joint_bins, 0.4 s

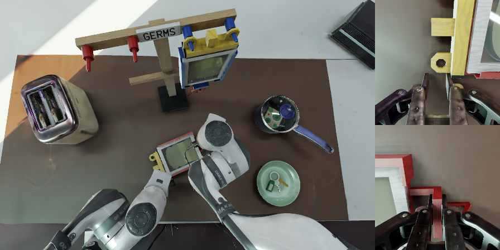R joints 37 18 -6 -115 2 133 8, 506 -87 22, -1 0 -100, 38 -92 -1, 12. L joints -52 -7 3 -149 1 143 -70, 311 103 26, 0 0 -100, 42 -91 0, 30. Camera 470 4 763, 15 -2 -99, 0 -100 2

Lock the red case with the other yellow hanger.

128 128 128 128 128 128 128 1 130 131 131 131 128 128 133 87
